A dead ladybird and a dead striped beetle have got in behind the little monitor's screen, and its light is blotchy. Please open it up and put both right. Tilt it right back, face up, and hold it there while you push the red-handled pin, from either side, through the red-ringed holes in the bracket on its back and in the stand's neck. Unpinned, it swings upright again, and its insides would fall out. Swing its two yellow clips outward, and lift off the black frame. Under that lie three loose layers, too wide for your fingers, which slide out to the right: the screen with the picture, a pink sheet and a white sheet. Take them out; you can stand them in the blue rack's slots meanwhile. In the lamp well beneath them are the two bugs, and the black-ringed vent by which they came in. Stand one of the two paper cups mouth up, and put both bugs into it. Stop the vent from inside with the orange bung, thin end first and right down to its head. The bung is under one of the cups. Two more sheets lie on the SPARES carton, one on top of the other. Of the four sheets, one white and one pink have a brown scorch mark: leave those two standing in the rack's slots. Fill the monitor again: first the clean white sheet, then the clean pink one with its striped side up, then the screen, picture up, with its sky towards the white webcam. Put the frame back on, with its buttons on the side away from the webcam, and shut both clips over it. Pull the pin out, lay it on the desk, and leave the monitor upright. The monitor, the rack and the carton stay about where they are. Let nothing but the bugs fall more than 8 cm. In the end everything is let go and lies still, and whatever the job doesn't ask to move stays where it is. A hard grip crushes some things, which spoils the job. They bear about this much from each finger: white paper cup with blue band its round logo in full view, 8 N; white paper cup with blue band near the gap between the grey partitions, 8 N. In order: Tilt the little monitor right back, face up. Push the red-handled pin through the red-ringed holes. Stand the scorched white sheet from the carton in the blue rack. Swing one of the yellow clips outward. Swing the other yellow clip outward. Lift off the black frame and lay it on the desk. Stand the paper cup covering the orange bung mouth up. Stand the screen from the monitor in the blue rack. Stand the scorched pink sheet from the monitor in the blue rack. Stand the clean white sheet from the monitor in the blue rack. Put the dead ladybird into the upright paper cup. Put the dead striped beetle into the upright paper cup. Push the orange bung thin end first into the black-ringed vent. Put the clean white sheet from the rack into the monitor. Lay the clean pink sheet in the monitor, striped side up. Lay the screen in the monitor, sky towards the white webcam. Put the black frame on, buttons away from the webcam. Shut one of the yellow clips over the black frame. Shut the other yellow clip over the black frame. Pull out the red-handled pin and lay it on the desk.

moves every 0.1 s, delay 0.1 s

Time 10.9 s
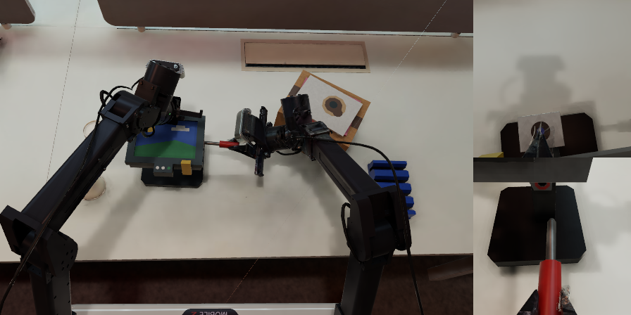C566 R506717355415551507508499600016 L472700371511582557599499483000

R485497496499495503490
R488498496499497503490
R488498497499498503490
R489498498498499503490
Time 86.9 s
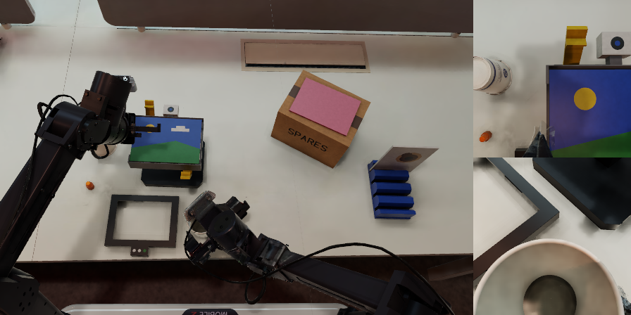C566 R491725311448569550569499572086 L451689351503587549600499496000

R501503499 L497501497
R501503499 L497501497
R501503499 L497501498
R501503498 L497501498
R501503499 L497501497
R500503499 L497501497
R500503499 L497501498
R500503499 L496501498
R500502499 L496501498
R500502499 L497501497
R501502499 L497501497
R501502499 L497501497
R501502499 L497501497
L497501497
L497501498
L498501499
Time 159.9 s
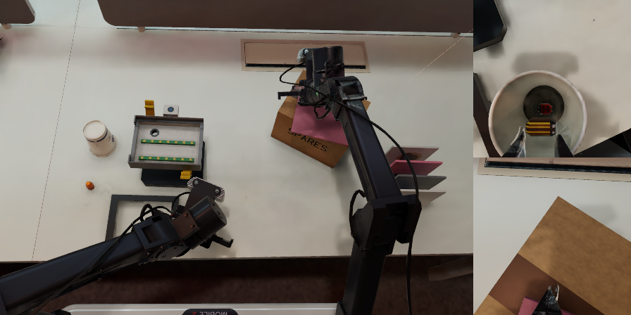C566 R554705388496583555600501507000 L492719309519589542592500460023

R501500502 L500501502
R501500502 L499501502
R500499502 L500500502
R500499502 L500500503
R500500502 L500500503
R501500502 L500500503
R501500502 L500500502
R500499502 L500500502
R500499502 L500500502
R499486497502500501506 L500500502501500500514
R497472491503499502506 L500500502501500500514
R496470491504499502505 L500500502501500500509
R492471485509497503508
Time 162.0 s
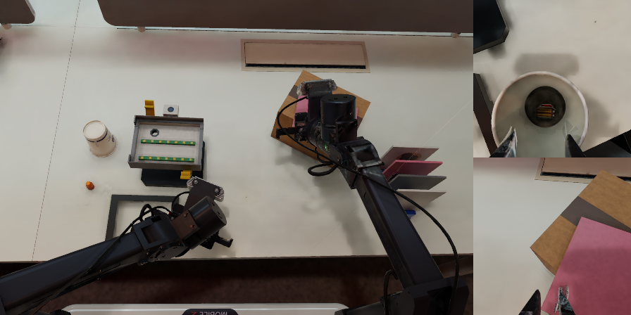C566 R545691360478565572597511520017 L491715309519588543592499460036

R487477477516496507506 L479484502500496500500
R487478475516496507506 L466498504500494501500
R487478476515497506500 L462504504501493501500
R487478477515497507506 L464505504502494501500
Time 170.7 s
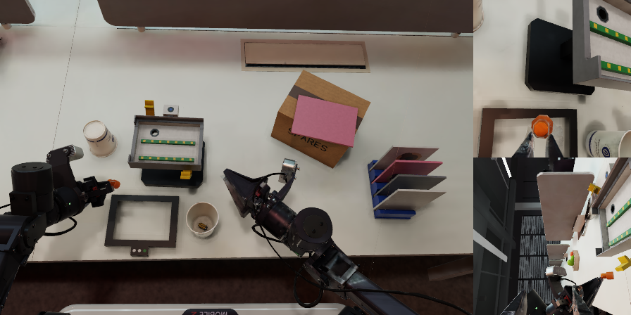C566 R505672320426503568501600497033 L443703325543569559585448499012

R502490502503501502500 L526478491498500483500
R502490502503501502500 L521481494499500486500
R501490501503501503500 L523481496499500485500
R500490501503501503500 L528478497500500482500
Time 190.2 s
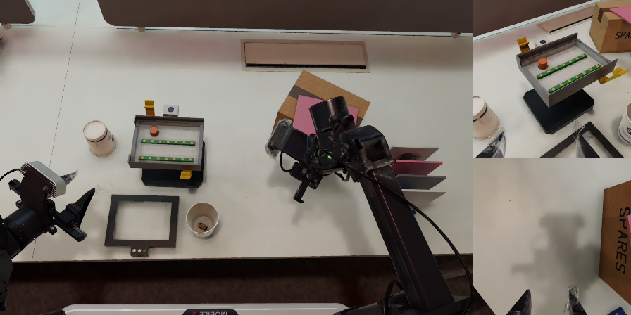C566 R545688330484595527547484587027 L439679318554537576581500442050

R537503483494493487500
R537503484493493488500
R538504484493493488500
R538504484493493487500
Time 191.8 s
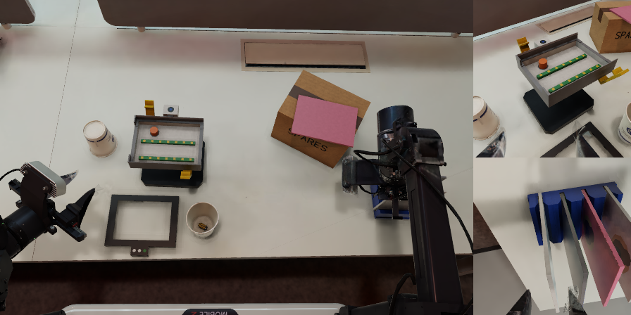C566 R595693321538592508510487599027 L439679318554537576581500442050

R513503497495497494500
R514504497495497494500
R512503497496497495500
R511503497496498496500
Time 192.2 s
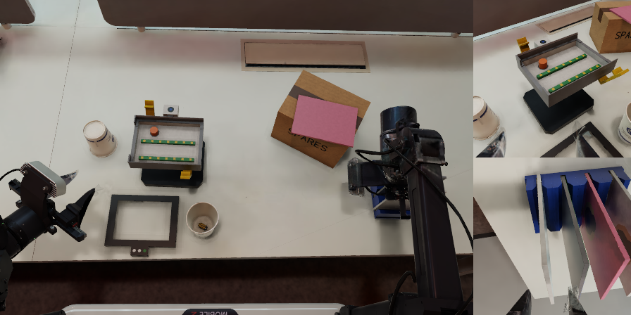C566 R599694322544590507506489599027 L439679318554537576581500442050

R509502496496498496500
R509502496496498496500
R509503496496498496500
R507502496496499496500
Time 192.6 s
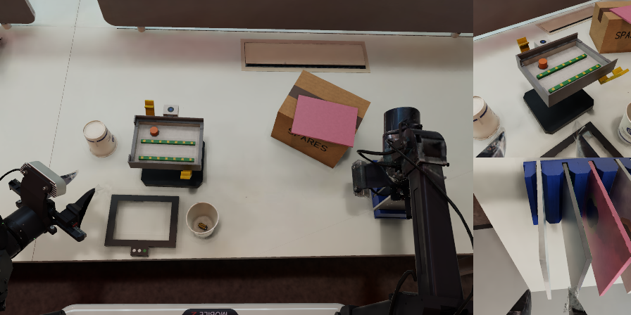C566 R603695322547588506503491600027 L439679318554537576581500442050

R504501496497499497500
R502501496
R501501497
R501501496
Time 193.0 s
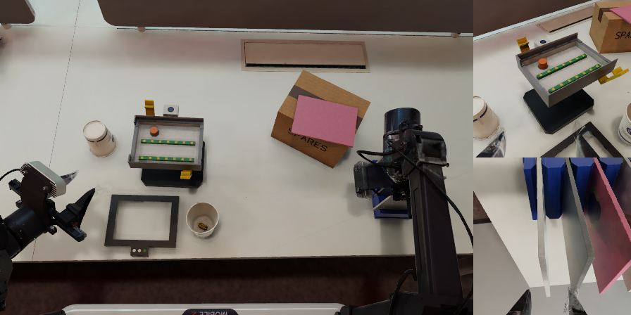C566 R604695322549587506502492600027 L439679318554537576581500442050

R501501496
R501501496
R501501496
R501500496
R500500496
R500500496
R500500496
R500500496
R500500496
R505509496495500500500
R510517496491500500500
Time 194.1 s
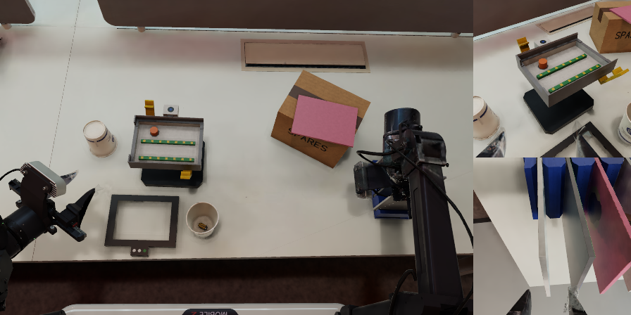C566 R604695322550587505502493600027 L439679318554537576581500442050

R512520498492500500500
R511519499496500500500
R509516499
R508515500
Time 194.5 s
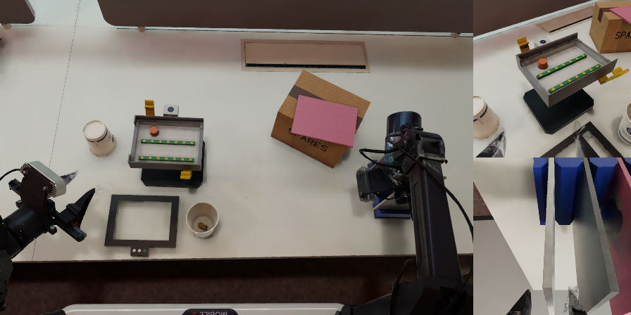C566 R609703321549587498503500600027 L439679318554537576581500442050

R505509500
R502504500
hold
hold
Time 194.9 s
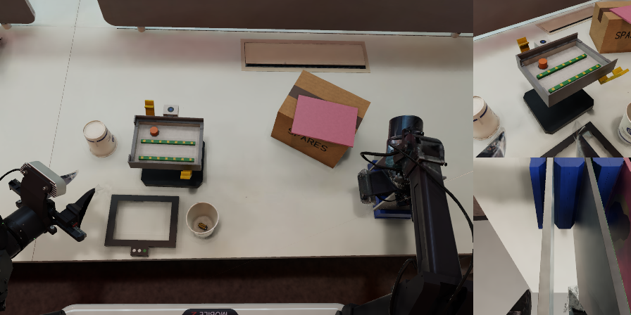C566 R610705321550587499503500600027 L439679318554537576581500442050

R500501499499499501473
R500500499499499500473
R499500499499500500487
hold
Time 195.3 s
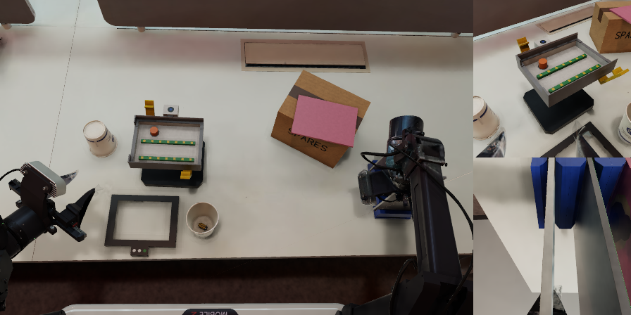C566 R610705321550587499502501600005 L439679318554537576581500442050

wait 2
R502492497502501500496
R504484494504501500496
R503475492506500500496
R503471491508500500496
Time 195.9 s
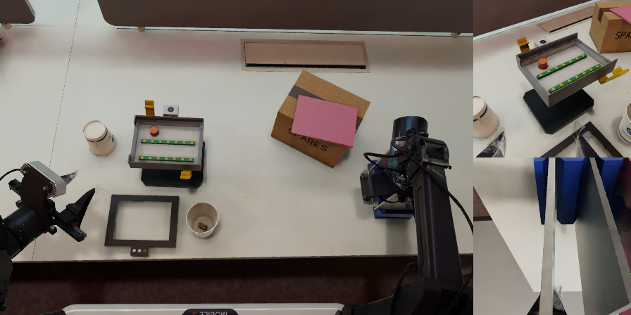C566 R611701319550587501503497600005 L439679318554537576581500442050

R490476485508500500495
R479482480509500500496
R481491484506500500495
R478492488507499502495
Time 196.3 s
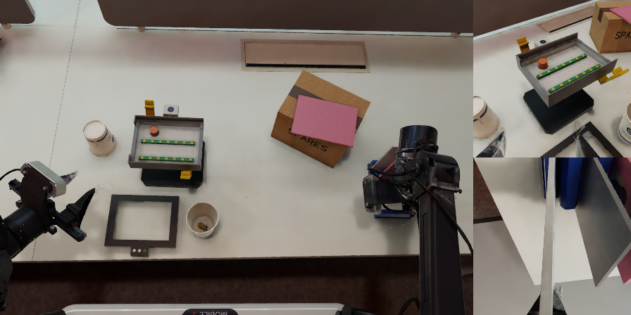C566 R607694313549586510502488599005 L439679318554537576581500442050

R472491491508497503496
R474491492508497503495
R473490498508495505495
R469487503509493507495
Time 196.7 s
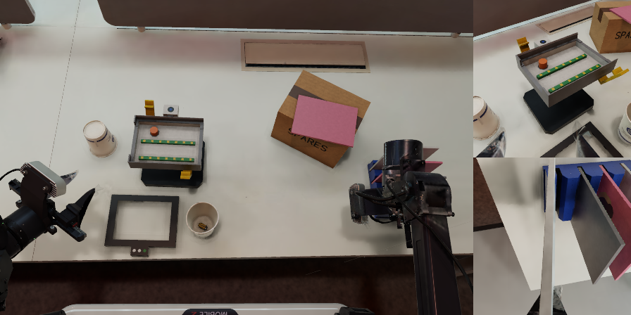C566 R596690310545587520497479598005 L439679318554537576581500442050

R473488504508493507495
R473487505508493508495
R468485506509492508496
R474488505508493507495
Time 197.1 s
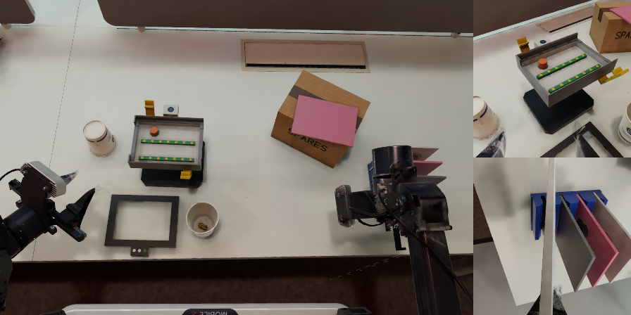C566 R584685311534588533489469594005 L439679318554537576581500442050

R474489506508493508495
R470488509510491509495
R463487513512489511495
R463488516513489511495
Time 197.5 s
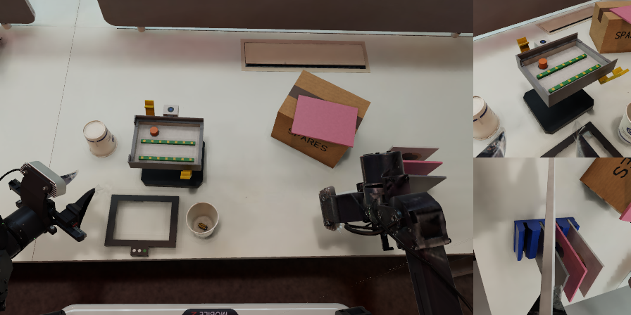C566 R574682312520587544481459589005 L439679318554537576581500442050

R463490519514488512495
R463493520514487513495
R463494522514486513495
R463495524515486513495
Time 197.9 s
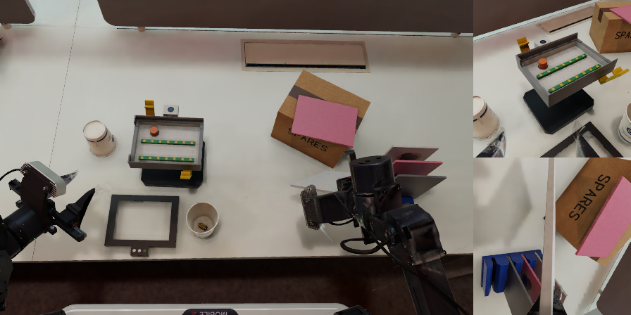C566 R562681316503583556476446581005 L439679318554537576581500442050

R464495524515486513495
R464494524515486513495
R464492524515486513495
R464492523516486513495
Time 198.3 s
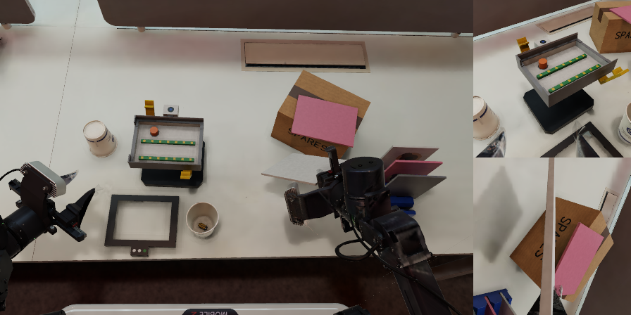C566 R550683323482574565472432568005 L439679318554537576581500442050

R464491523516486513495
R464490523516486513496
R463489523516485513495
R462490522516485513495
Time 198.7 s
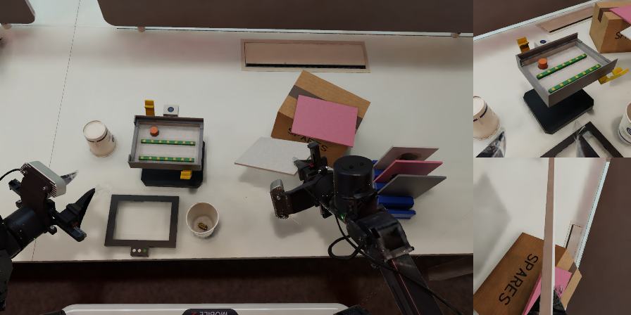C566 R537684331459558570473419552005 L439679318554537576581500442050

R461491520517485514495
R461491518517485514495
R461491516517485514495
R461490514516485514495
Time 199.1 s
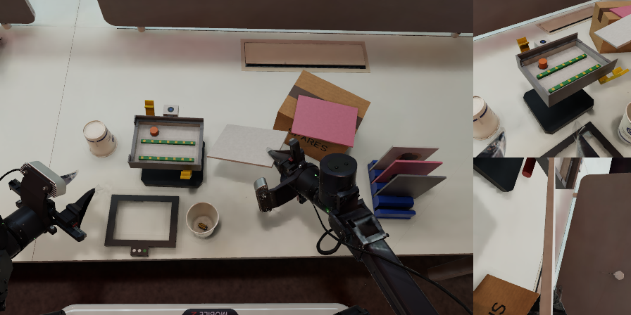C566 R526687336442543569477410537005 L439679318554537576581500442050

R461491512516486513495
R462492511516487513495
R459492509516485514495
R451489502517480515495
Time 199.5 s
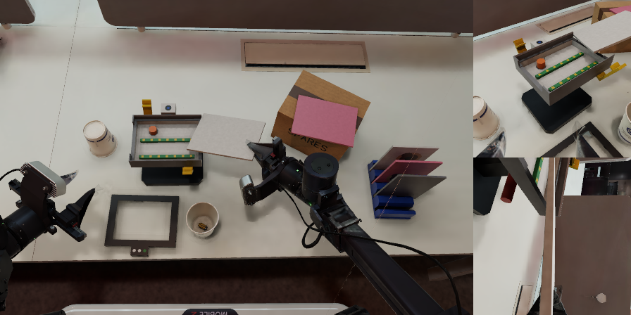C566 R515692345431526568485404522005 L439679318554537576581500442050

R458484493514481513495
R462482489512482511495
R465483490512483510496
R466483492513484510495
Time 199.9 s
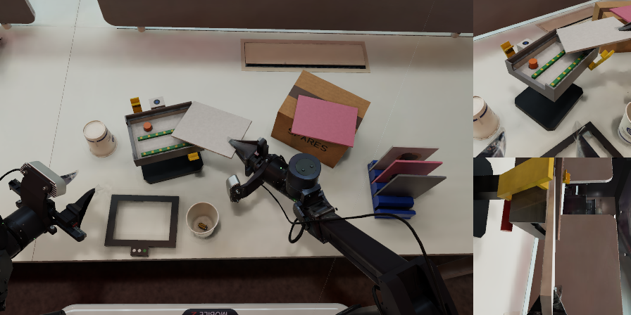C566 R504696346422515561492401514005 L439679318554537576581500442050

R473482492512487508495
R478484492510491506496
R478486490508491505495
R479487489507491504495
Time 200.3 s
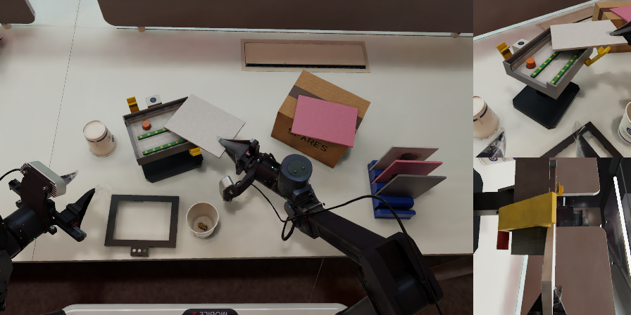C566 R501696347420508559497400509005 L439679318554537576581500442050

R479489487506490503495
R478491486506490503495
R477493486505490503495
R478494486505490502496
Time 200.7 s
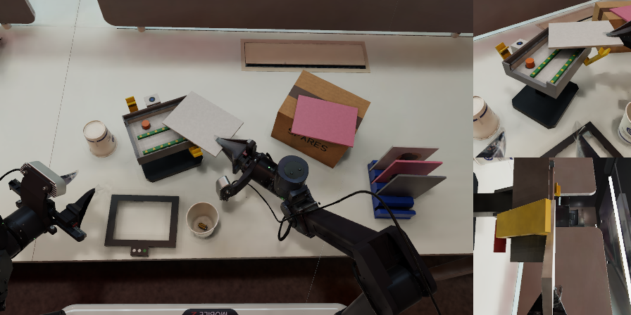C566 R497696347418505557498400506005 L439679318554537576581500442050

R487495490503493502495
R496494496503497502495
R497494498502498502495
R498493498502498502495
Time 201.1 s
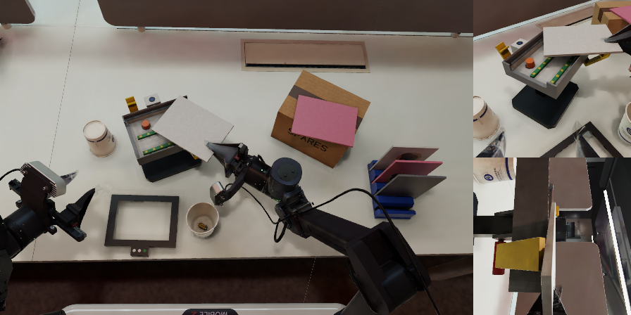C566 R494697345415504553498400505005 L439679318554537576581500442050

R498493498502498502495
R498494497502498502495
R498494497502498502495
R498493498502498502495
R498493498502498502495
R498493497502498502495
R498494497502498502495
R498493498502498502495
R498493498502498502495
R499480498501499501495
R499466499
R508461499501500501495
R517464498
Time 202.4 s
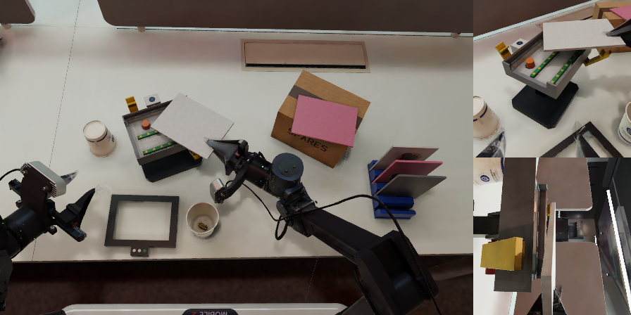C566 R495689344415506553497400506005 L439679318554537576581500442050

R529477497502501501495 L509501507498495501500
R535485496 L517503513496490501500
R535489494503500501495 L516502519495485501500
R534489494503499501496 L512502521495482500494
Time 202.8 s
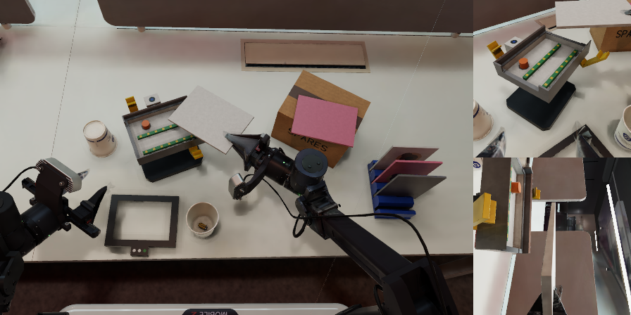C566 R508686344417507556497400508005 L446681321549542577585498447050

R535488493504499502495 L513500522495482500494
R535488494505500501495 L513497521496483500500
R534488493505500501495 L513497521496483500500
R535488493504499501495 L514497520497483500500
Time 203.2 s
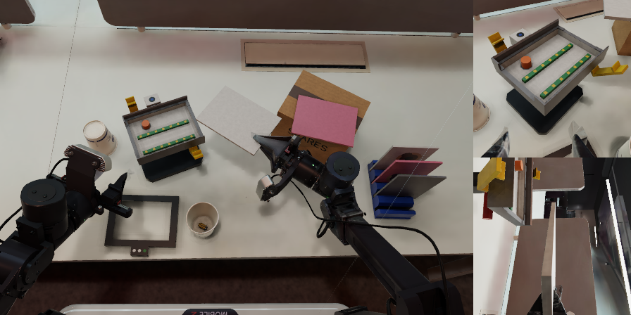C566 R521684343418505558498400507005 L453683327536549580592496461044

R534490493504499501495 L514498520497483500500
R534491493504499501495 L514497520496483500493
R534490493504499501495 L514498519496483500493
R534489493504499500496 L514500517496483500500
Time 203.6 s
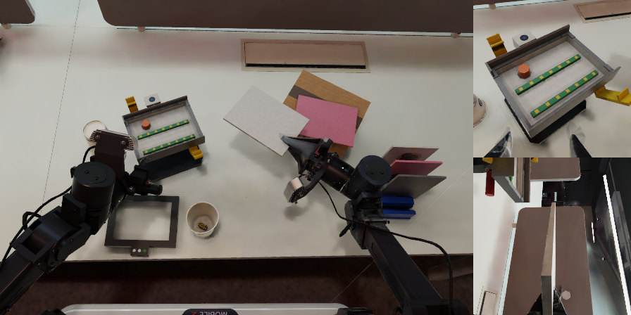C566 R536683343420504559499400506005 L460684334521554581597495478040

R534489493504499500495 L513501517495483501500
R534491493503499500495 L513500517495483501500
R534491493504499500495 L513501516495484501500
R519491495504498500495 L516502518494482502493
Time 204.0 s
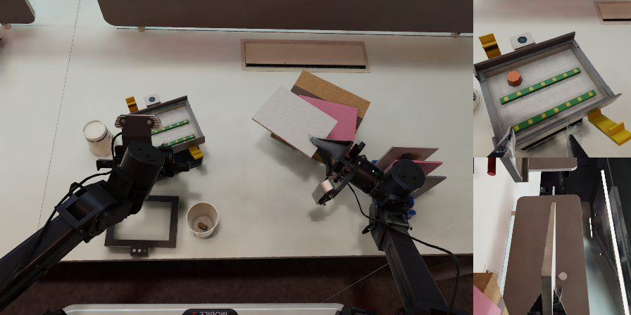C566 R552681341421503561500400505005 L469685342505562579600495498038

R505492497503498500495 L519502520494480502493
R498493498503498499496 L510502513496485502500
R498494498503498499495 L509502512496484502500
R498494498503498499495 L514499518495481503500
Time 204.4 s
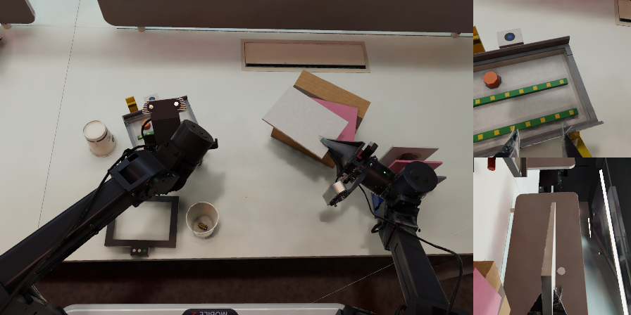C566 R554681341421502561501400505005 L477686348492567573599495515031

R499494498503499499495 L509502512496486503500
R499494498503499499495 L503508509496489504495
R498494498503499499495 L506503516498488503495
R498494498503498499495 L504511519498490503500
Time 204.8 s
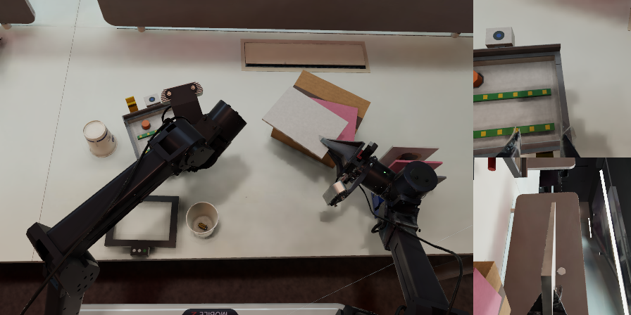C566 R554681341421502561501400505005 L485688355481572567595496530028

R499494499503499499496 L496517514498494505500
R499494499503499499495 L495509513500496504500
R499494499503499499495 L497501509502498502500
R499494498504499499495 L495503506501499503500
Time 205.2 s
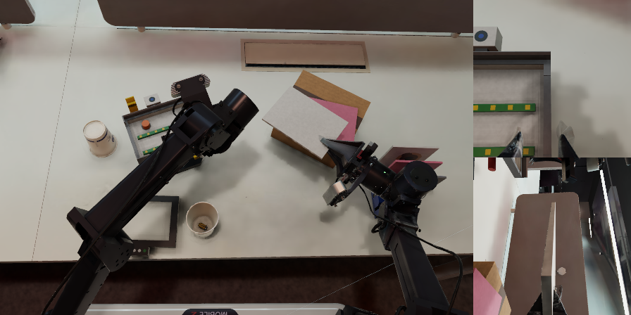C566 R554681341421503561501400505005 L486695361475574563593499537027

R499494498504499499495 L496503507
R498494498504498499495 L496502508
R498495498503498499495 L497503508
R498495499503499499495 L497503507
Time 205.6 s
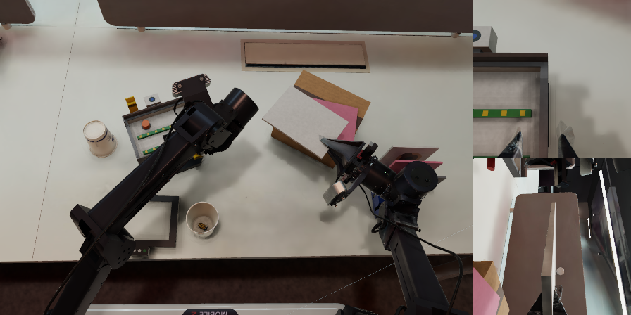C566 R554680341421502561500400504005 L486697363475573563593499538027

R499495499 L498503506
R499495499 L498502506
R499495499 L498502505
R499495499 L497499503
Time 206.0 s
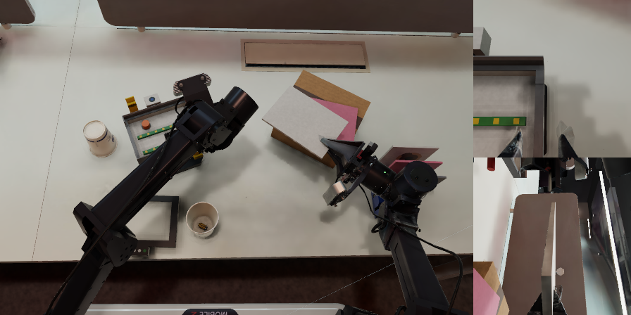C566 R554680341420502561500400504005 L486699365475573563593500538027

R499495499 L497497502
R499496499 L497496501
R499496499 L497496500
R499497499 L497497500
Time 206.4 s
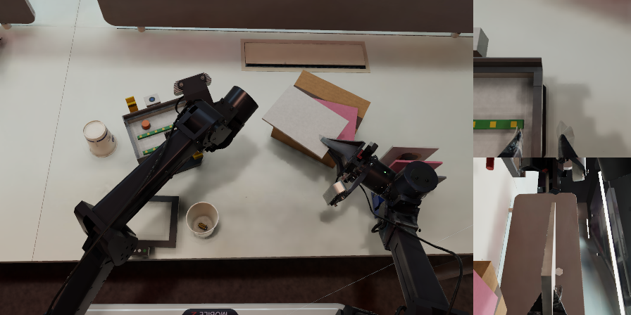C566 R554680341420502561500400503005 L487699365475573563593499538027

R499498499 L496497500
R499498499 L496497500
R500498499 L496497500
L496496501
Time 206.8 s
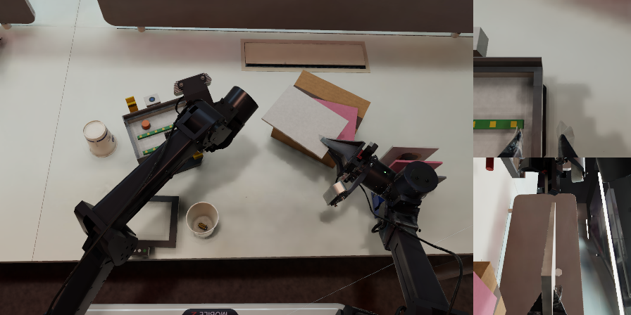C566 R553680341420502560500400503005 L486699365475573563593500538027

L496495501
R499498499 L497495500
L497495500
L496495500
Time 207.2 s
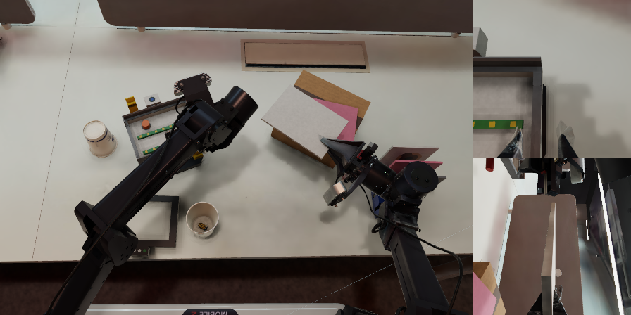C566 R553680340420502560500400502005 L487699365475573563593499538027

L496496500
L496497500
L496497500
L496497500
L496497500
L492500504501498502500
L489502507500497502500
L490502507500497502500
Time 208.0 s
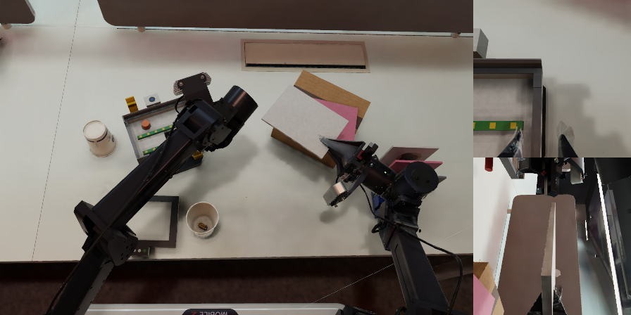C566 R553679340420501560500400502005 L486699366475573563592499538027

L492503505500498502500
L494503504
L495504505501498502500
L496501505
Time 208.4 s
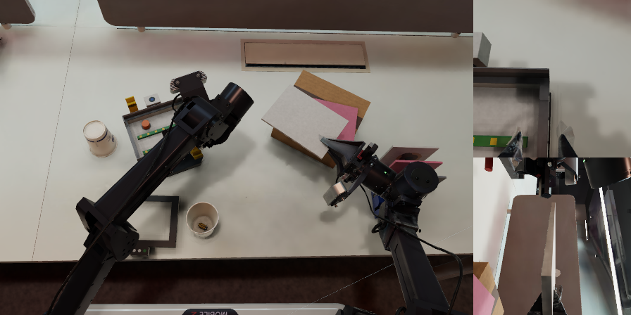C566 R553679340420501560500400502005 L484702368472574562592501540027

L495502506
L495503506501498502500
L496502504
L496500501
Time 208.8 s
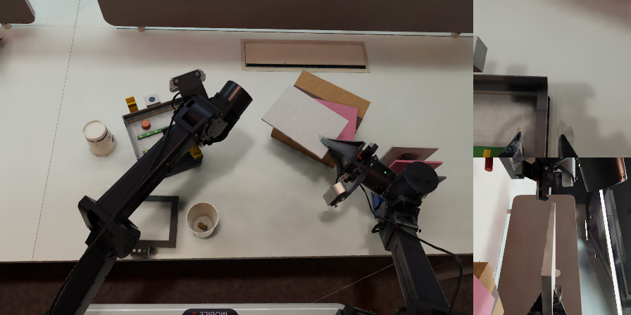C566 R553679340420501560500400502005 L483704370471574561591501542027

L496497500
L497496500501499501473
L496497500501499502473
L497497500501499502488
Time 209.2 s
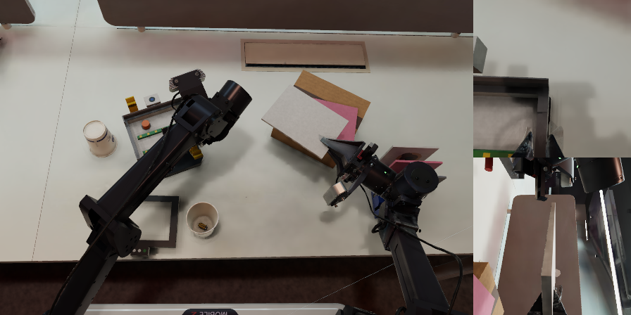C566 R553679340420501560500400502005 L483704370472574561591501541008

L496497500501499502492
L496497500501499502493
L496498500501499502492
L496498500
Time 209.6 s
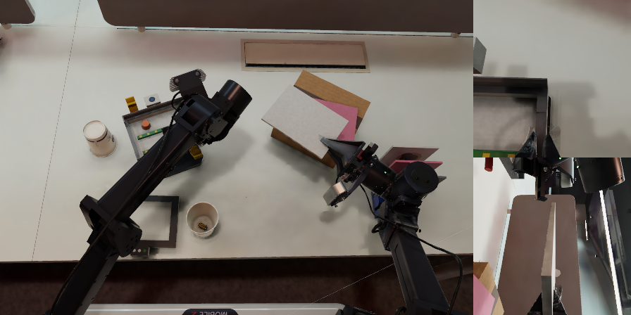C566 R553679340420501560500400502005 L483704370472574561591501541008

L496497500
L496497500
L496498500
L496498500
L496497500
L496497500
L496497500
L496498500
L496497500
L496497500
L496497500
L496498500
L500498496501502501493
L503498493501505501493
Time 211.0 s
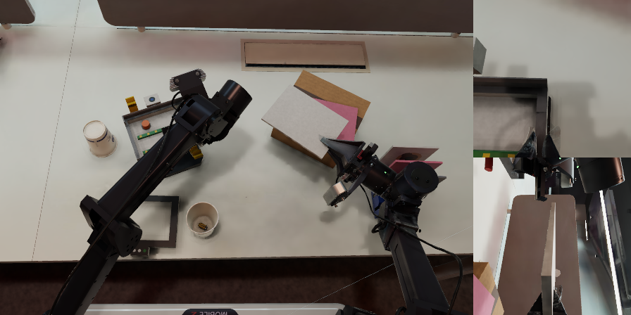C566 R553679340420501560500400502005 L483704370472573562592501540008

L507499490500508500493
L509499486498510500493
L511500482497512500493
L513500479496513501493
